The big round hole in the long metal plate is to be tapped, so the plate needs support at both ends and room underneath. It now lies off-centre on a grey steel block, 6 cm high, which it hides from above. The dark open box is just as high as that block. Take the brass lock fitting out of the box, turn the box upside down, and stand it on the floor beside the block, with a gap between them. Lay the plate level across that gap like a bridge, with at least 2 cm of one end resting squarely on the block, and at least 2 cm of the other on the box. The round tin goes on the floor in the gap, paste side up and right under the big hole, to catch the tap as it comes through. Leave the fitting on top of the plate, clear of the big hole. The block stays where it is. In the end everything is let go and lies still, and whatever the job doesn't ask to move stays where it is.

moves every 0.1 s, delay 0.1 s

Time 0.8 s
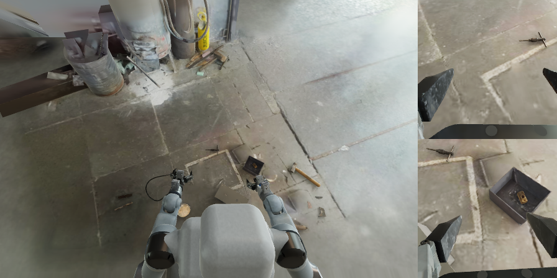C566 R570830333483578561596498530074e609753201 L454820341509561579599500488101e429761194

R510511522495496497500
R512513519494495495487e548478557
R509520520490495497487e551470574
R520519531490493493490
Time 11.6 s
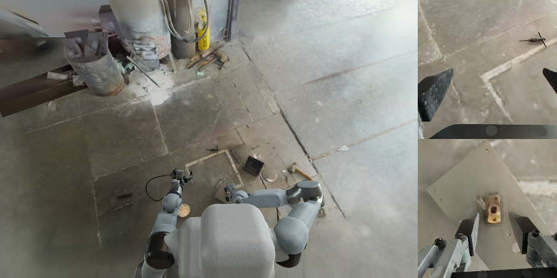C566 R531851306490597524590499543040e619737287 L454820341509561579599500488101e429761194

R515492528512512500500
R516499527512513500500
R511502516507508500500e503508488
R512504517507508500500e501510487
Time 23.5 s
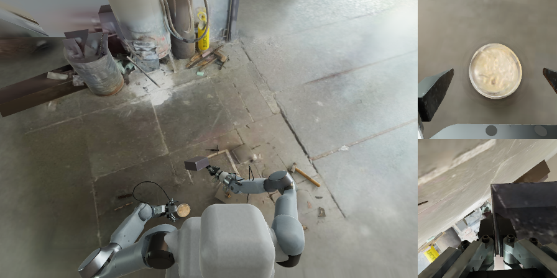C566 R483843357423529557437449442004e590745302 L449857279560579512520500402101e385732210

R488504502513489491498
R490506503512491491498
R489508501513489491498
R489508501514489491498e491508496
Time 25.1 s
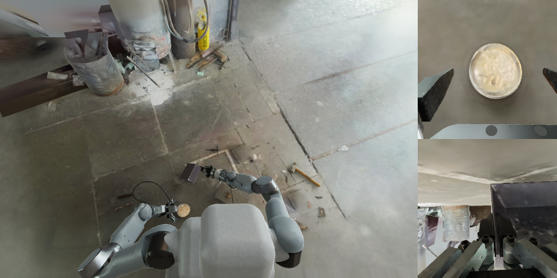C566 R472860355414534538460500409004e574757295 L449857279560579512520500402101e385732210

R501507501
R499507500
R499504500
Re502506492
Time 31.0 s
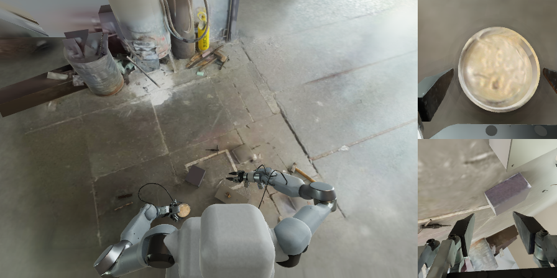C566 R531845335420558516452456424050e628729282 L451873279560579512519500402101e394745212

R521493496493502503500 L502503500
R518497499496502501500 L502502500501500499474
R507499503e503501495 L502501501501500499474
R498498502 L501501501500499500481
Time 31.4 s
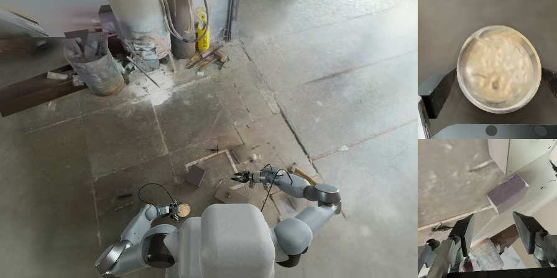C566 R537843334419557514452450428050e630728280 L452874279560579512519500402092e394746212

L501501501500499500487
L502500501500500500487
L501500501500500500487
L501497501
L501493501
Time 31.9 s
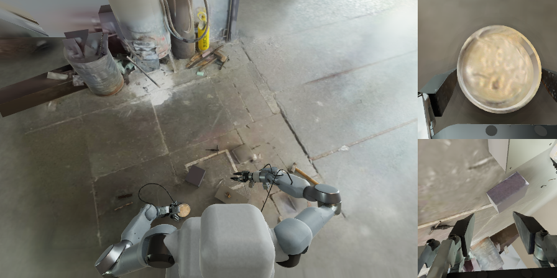C566 R536843334419557515452450428050e631728279 L452874279560579512519500402089e394745212

L503486501
L503482502
L504483502
L503488501
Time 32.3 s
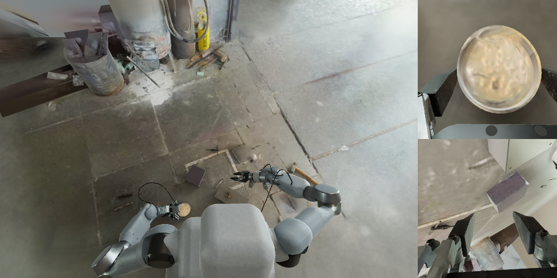C566 R536843334419557515452450428050e631728279 L453868280560579512519500402089e392743211

L503491500
L504492501
L504492502
L504492502
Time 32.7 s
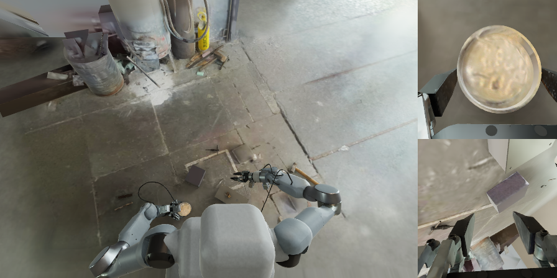C566 R536843334419557515452450428050e631728279 L454865280560579512519500402089e391741211

L503492502
L504492501
L502494500
L501497500
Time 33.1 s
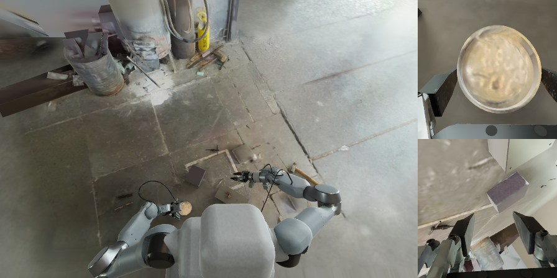C566 R536843334419557515452450428050e631728279 L455863281560579512519500402089e390740211

hold
hold
L507499504500501500490
L514499508500503500490
L526498516500506499490
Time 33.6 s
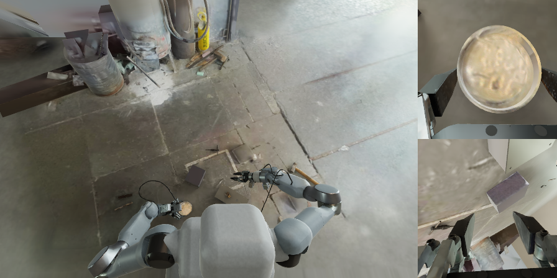C566 R536843334419557515452450428050e631728279 L457863282560579511518500402089e391742212

L532498520500507499490
L531498522501506499490
L531498520501507500490
L531499520500507500490
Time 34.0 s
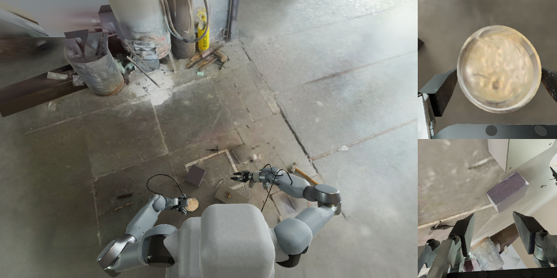C566 R536843334419557515452450428050e631728279 L469863289561579504508500400089e396750219

L534498522501507499490
L532499522501508499490
L531499522500508500490
L529500523500507500490
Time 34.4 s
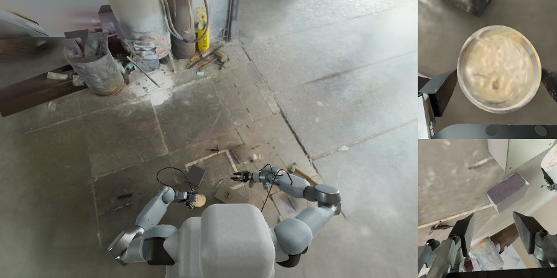C566 R536843334419557515452450428050e631728279 L482863297561579498497500400089e402758229

L527501525501507499490
L525503526500508500490
L520502524500507500490
L518503528501507500490
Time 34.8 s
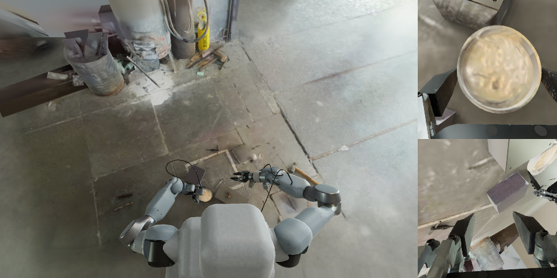C566 R536843334419557515452450428050e631728279 L493863306561579492486500401089e410764241

L515507529500508500490
L513505526500507500490
L510506524500506500490
L509508520500505500490
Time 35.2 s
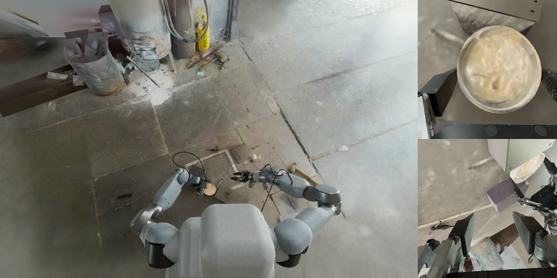C566 R536843334419557515452450428050e631728279 L498866316560579485476500403089e418767254

L509507518500504500490
L506505512500503501490
L503507505
L504509500
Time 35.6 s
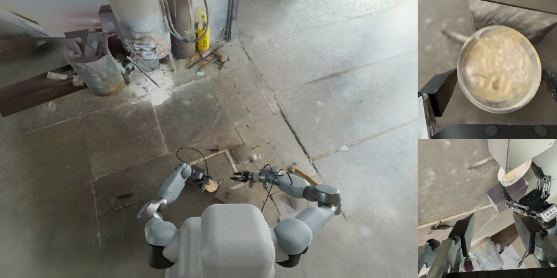C566 R536843334419557515452450428050e631728279 L501868321559579483472500404089e424768261

L504510499
L503508500
L503506501500501499490
L502504501
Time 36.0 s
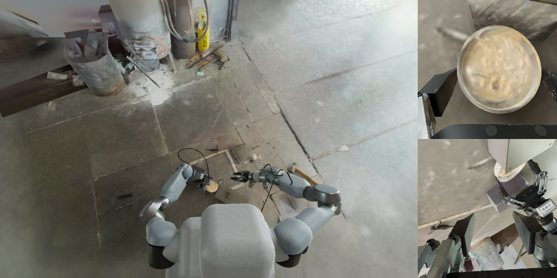C566 R536843334419557515452450428050e631728279 L502871321559579482472500404089e426768262

L502505500
L503506500
L503504500501500500514
L502501501501500500513
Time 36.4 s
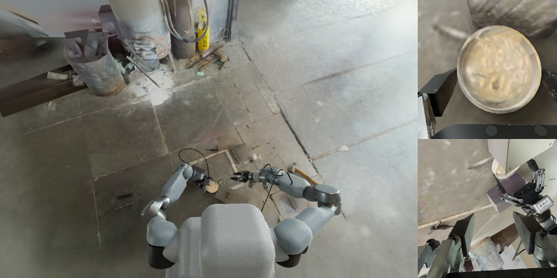C566 R536843334419557515452450428050e631728279 L503874321559579483472500404090e427768263

L501500500500501500510
hold
hold
hold
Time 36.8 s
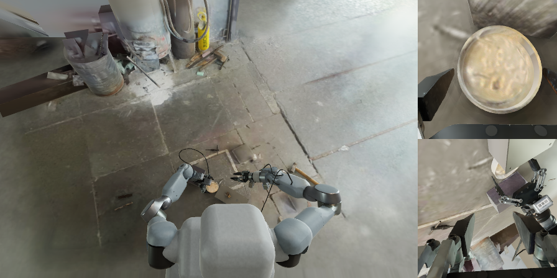C566 R536843334419557515452450428050e631728279 L503874321559579482471500404101e427768263

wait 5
R503502497497501501500 L500491500
R506503494493501503500 L500481500
R511506491490503504494 L498471498501496499500
R514508491489504504494 L496466494501492499500
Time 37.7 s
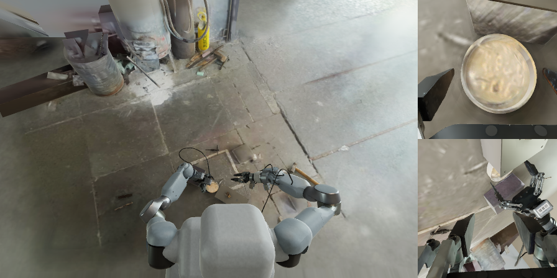C566 R538843332417554511453442433048e630729279 L503867321559579484473500404101e424768260

R512508491490503503500 L496470492500493498500
R512507492489503503500 L495471488500491497500
R513506490488504505500 L489472484501487497500
R512507492490503503500 L488479482501489498500
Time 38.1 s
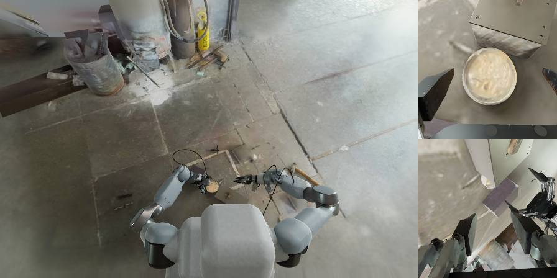C566 R542845327413550506455429446044e629732278 L499855317563577493488501401101e414765248

R513509491490503503500 L487484478500489498500
R511506491489504504500 L483485476500487497500
R513509491489504503500 L479490474500488498500
R513507491489503503494 L480491474500488498500
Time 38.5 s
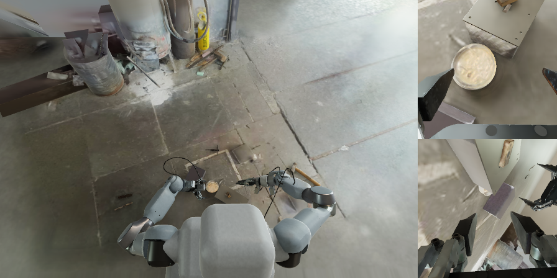C566 R547847323411545503457419460044e627735278 L493850308566575504505501400101e405760230

R513508490489503504494 L480488473500486497500
R513508491490503504500 L479491473499488498500
R513509490489503503500 L480491472499488498500
R513508490488504503500 L479489474500486498500
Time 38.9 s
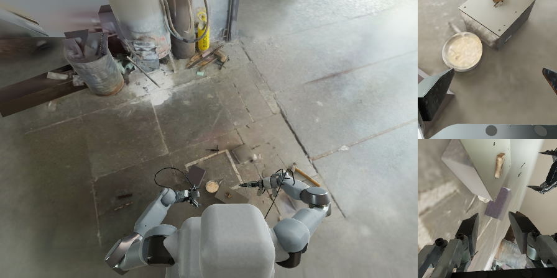C566 R551849319408539499462411475039e624740278 L485846299567572517523501403101e399751214

R513508490490504503500 L480491472500488498500
R513511488489503503500 L483491476500490498500
R513512486488503504500 L485493481499492499500
R510510491492503502500 L490496488499495500500
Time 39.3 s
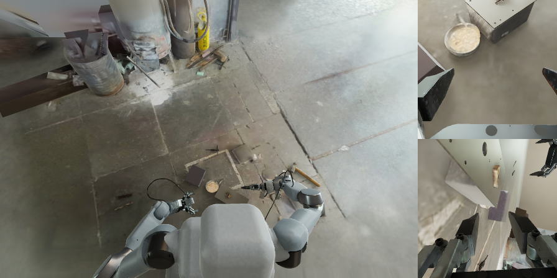C566 R554851314405532497468406492039e619745277 L478843290565571527538500407101e396742202

R507512492496502500500 L496498496
R501510493497501501500 L498498500
R499510492 L499499501
R501509494498501500500
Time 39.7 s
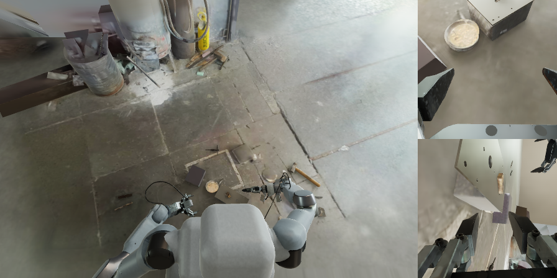C566 R555855310405531497469405498039e614750277 L477842289565571528539500408101e396740199

R502506496
R500506496
R498506497
R498506496
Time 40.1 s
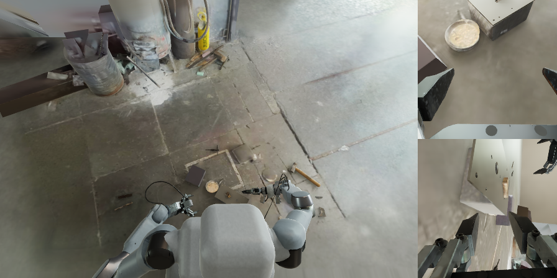C566 R555857309405531497469405499039e612752276 L477842289565571528540500408101e396740199

R498505496
R499503498
hold
hold
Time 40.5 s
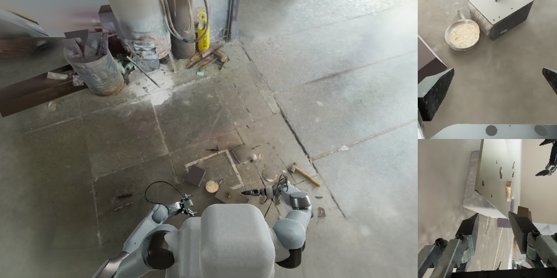C566 R555859307405531497469405499039e611754275 L477842289565571528540500408101e396740199

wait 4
R498501498
R495501496
R491501493
R488501491
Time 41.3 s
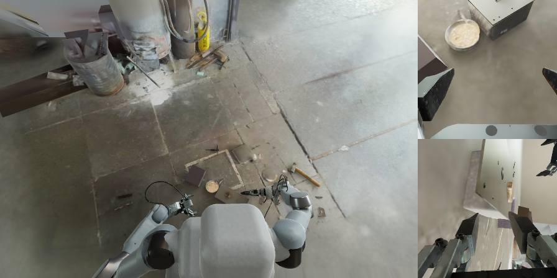C566 R553860306405532498468405499039e612753275 L477842289565571528540500408101e396740199

R488500491
R489499492
R493499495
R495499497
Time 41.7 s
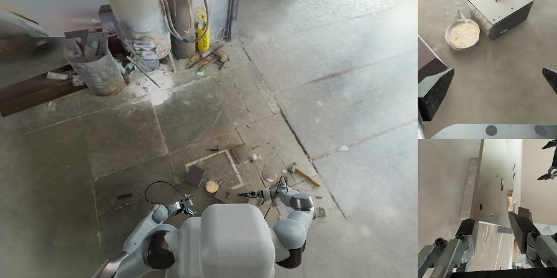C566 R549860303405531497469405499039e613753274 L477842289565571528540500408101e396740199

R498500499499500500462
R499499500499500500462
R500499500500500500474
R501501501500500499485
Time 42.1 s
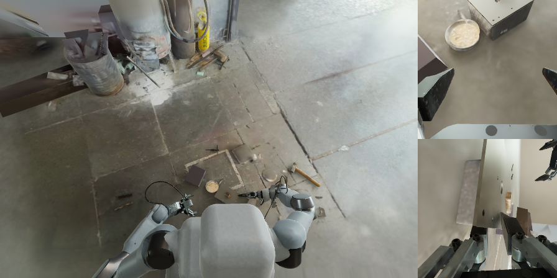C566 R548859303405530497470405500017e614752273 L477842289565571528540500408101e396740199

R501502501500500499485
R501502501500500499485
R502498501
R502495501
R500487501
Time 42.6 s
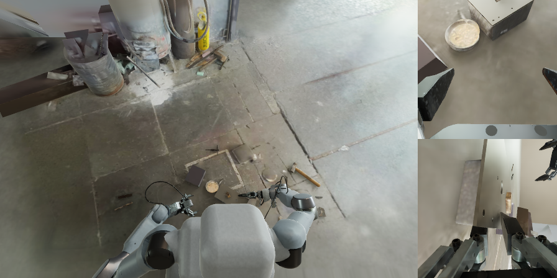C566 R548858303405531497469405500016e616750273 L477842289565571528540500408101e396740199

R499481501
R498477501501500500487
R497477501501500500490
R496477501500500501492
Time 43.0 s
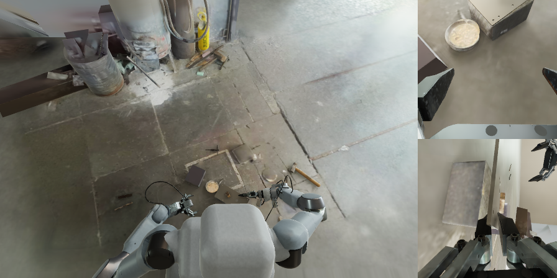C566 R547851302405531498469405499007e624743272 L477842289565571528540500408101e396740199

R496477502500500501495
R498479502
R499480502
R498487502
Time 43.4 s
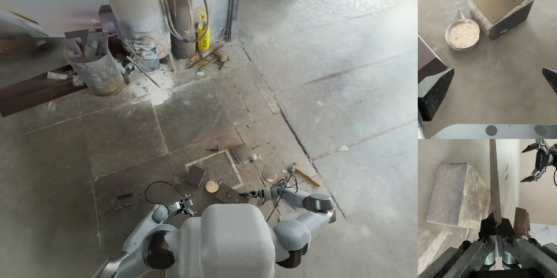C566 R548845302406533497467405499003e629738271 L477842289565571528540500408101e396740199

R495490503
R494493503
R496493504
R496494504
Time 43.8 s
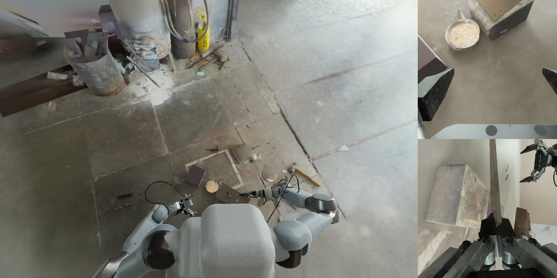C566 R548844302405533497467405499003e630736271 L477842289565571528540500408101e396740199

R496494504
R497495502
R498497501
R499498501
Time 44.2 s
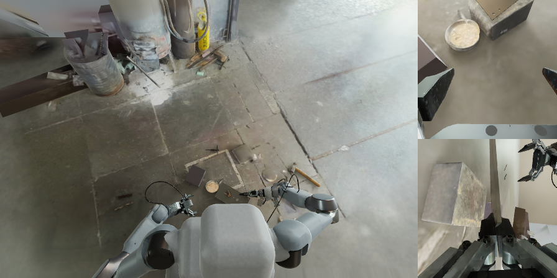C566 R547843302405531498469405499003e630736271 L477842289565571528540500408101e396740199

hold
hold
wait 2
R496500502
R493500504
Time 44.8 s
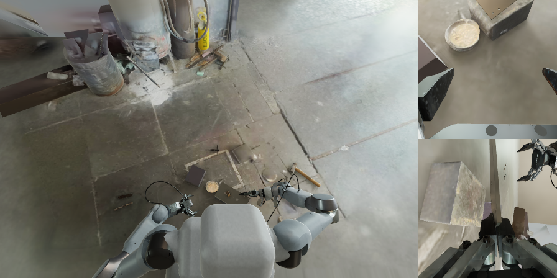C566 R547842303405531498469405499003e630736271 L477842289565571528540500408101e396740199

R484500509
R478500513
R471499517
R469499519500499500499
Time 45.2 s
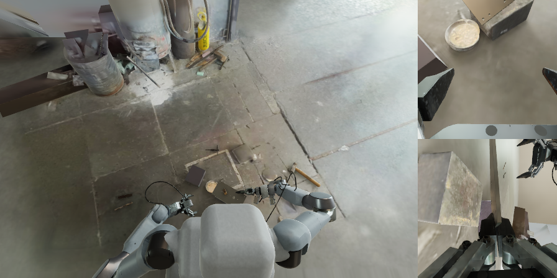C566 R538842308405531498469405500003e627738274 L477842289565571528540500408101e396740199

R479499513
R480500514
R476502516
R479500513
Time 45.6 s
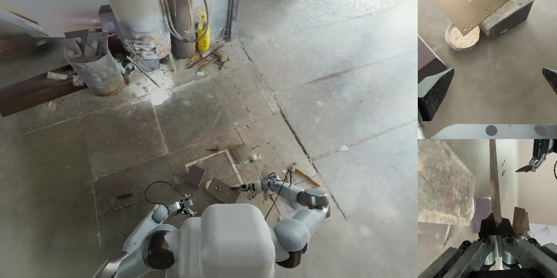C566 R528843313405531497469405500003e623741277 L477842289565571528540500408101e396740199

R479499515
R476502516
R479500513
R479499515
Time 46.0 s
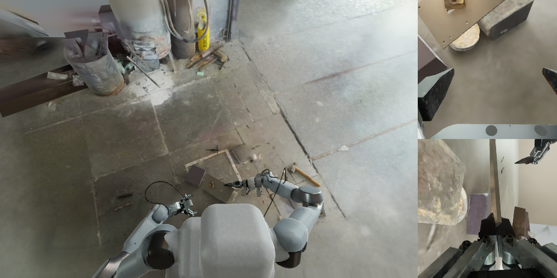C566 R518841319405530496470405499003e618743281 L477842289565571528540500408101e396740199

R477503518500499499499
R480500514
R480500516
R479505517
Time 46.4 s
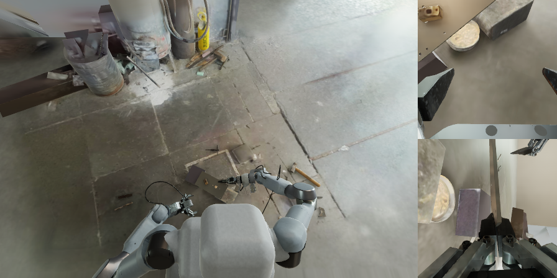C566 R511842324405531496469405499003e612746285 L477842289565571528540500408101e396740199

R483510512e479506513
R493515507e481506510
R506523501
R509525500
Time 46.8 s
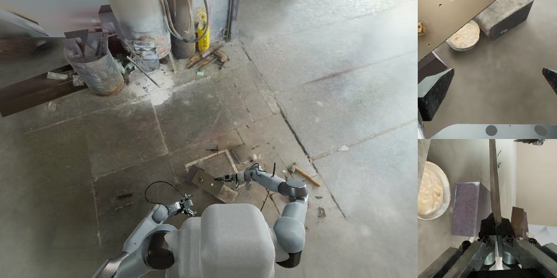C566 R505846328405530496470405499003e605749289 L477842289565571528540500408101e396740199

R507523499
R508525499
R509523497500500496499
R510524496500500495499
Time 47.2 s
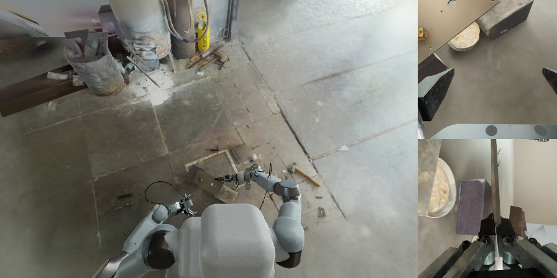C566 R505849329404527496473404499004e598753289 L477842289565571528540500408101e396740199

R510524495500499495498
R510524495500499495497
R510523495500499495497
R509521494500499496496
